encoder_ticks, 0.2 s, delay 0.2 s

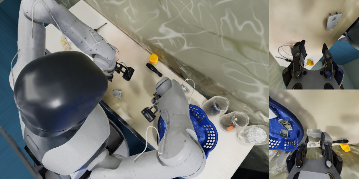R joints 53 -71 -60 -106 -99 -37 -36, 374 -153 107, -4 2 -100, 5 100 1, 41. L joints -51 -64 54 -124 -23 3 -43, 301 142 92, 3 -3 -100, -91 -41 -1, 53. Camera 125 -229 1137, 19 21 -96, 73 -68 0
2646,1241,1369,844,918,1631,1636,41,1472,1323,2664,641,1782,2083,1564,53

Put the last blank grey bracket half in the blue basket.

2691,1307,1298,819,902,1639,1622,0,1525,1247,2584,642,1715,2178,1560,54
